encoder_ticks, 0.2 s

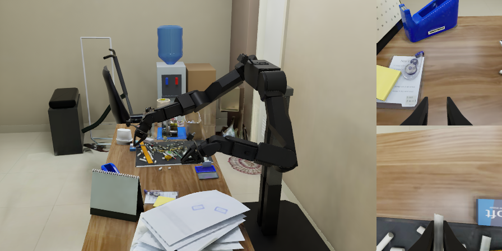R joints -57 2 51 -34 -57 -20 45, 681 -57 65, 51 18 -84, 6 -98 -17, 9. L joints -2 -34 -6 110 32 14 -42, 434 326 135, 86 -3 -50, -3 -100 1, 19. Camera 533 1733 824, -8 -94 -34, -100 9 0
1394,2065,2630,1665,1403,1823,2563,9,2027,1662,1975,3305,2409,2208,1570,19

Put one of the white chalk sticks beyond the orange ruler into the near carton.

1398,2069,2633,1654,1407,1821,2561,0,2027,1662,1975,3305,2409,2208,1570,20
